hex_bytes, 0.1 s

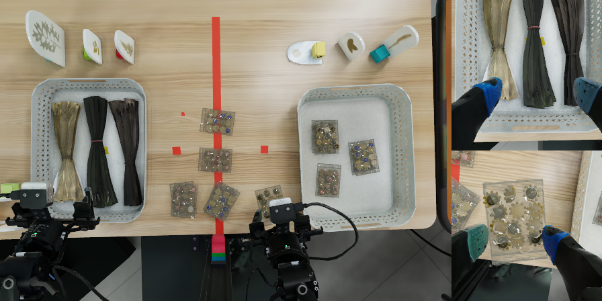R 115 755 -133, -7 88 47, 99 0 15, 51. L -306 702 -84, 0 82 57, 100 -1 0, 70. Camera 855, 1 100 0, 100 -1 0

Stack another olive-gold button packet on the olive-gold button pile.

83185A82A7F47E4830E3880080080080080080043E
